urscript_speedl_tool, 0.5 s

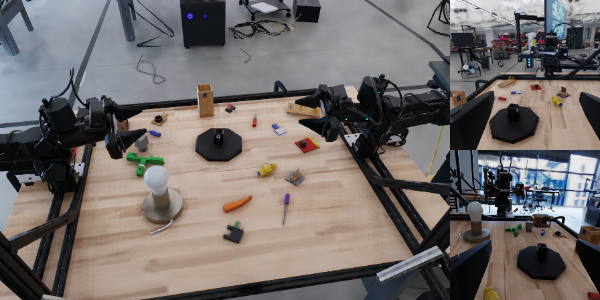R 214 533 722, -100 -1 3, 3 -8 100, 80. L -228 518 661, 95 -6 31, 31 7 -95, 80. Camera 726, 0 69 73, 100 0 0

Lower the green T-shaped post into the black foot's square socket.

speedl(in_tool([0.001, 0.000, 0.000, 0.00, 0.00, 0.00]), a=5) # right
rq_move(0) # right
speedl(in_tool([-0.051, -0.023, -0.021, -0.10, -0.35, 0.06]), a=5) # left
rq_move(0) # left
